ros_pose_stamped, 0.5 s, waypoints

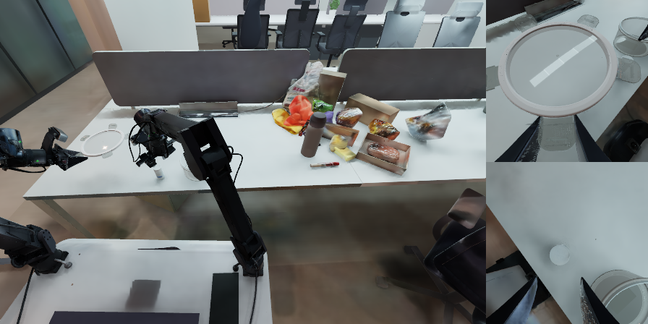R 340 60 114, 23 34 -91, 83 -56 0, 47. L 326 335 151, 67 -50 -55, -59 -81 0, 33. Camera -218 -275 652, 72 0 -69, 1 -100 0
right_pose: {position: {x: 0.3396, y: 0.0598, z: 0.1138}, orientation: {x: -0.864, y: -0.458, z: -0.186, w: 0.097}}
right_gripper: {position: 0.0474}
left_pose: {position: {x: 0.3256, y: 0.3353, z: 0.1508}, orientation: {x: 0.837, y: -0.274, z: 0.450, w: 0.149}}
left_gripper: {position: 0.0335}

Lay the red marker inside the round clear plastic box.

right_pose: {position: {x: 0.3424, y: -0.1372, z: 0.1164}, orientation: {x: -0.833, y: -0.518, z: -0.187, w: 0.045}}
right_gripper: {position: 0.0484}
left_gripper: {position: 0.0204}
